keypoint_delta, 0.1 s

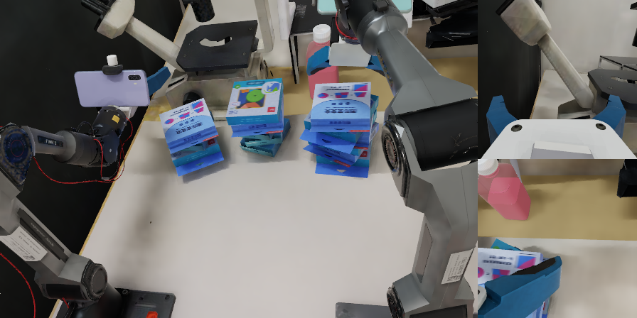R 103 566 695, 6 81 58, 98 6 -17, 128. L -366 574 833, 15 7 99, 99 -6 -15, 128. Camera 761, -16 74 66, 98 21 0

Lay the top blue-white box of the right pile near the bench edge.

R480508503508531465507515457
